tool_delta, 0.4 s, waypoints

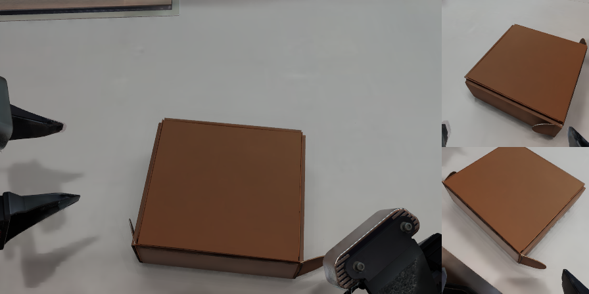R 106 439 125, -47 61 64, 80 -1 60, 87. L -172 431 249, 84 44 30, 35 -1 -94, 87. Camera 600, 0 85 53, 100 0 0

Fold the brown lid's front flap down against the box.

done
